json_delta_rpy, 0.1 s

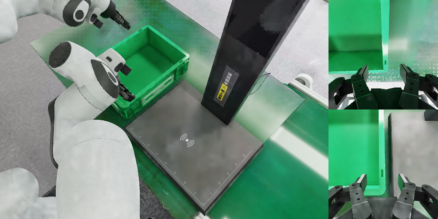R 485 352 199, 42 0 -91, 0 -100 -1, 57. L 695 627 216, 50 -1 -87, 0 100 -1, 57. Camera 276 -66 871, 33 35 -88, 72 -70 0

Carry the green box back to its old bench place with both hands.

{}
